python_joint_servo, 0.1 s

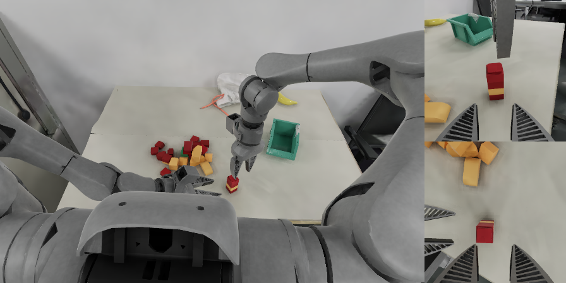R joints 30 -38 -129 -106 149 -55 -39, 416 -142 123, 0 0 -100, 57 -82 0, 50. L joints -7 53 148 -131 -62 -7 28, 380 -49 59, 41 -70 -59, -88 -48 -5, 51. Camera -86 -37 821, 67 0 -74, 4 -100 3
right.servo_j([0.531, -0.662, -2.245, -1.853, 2.593, -0.963, -0.684])
right.gripper.move(0.050)
left.servo_j([-0.116, 0.918, 2.586, -2.288, -1.087, -0.125, 0.487])
left.gripper.move(0.051)

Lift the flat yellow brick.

right.servo_j([0.548, -0.686, -2.240, -1.856, 2.571, -1.006, -0.662])
right.gripper.move(0.052)
left.servo_j([-0.217, 0.939, 2.616, -2.337, -1.127, -0.039, 0.452])
left.gripper.move(0.052)
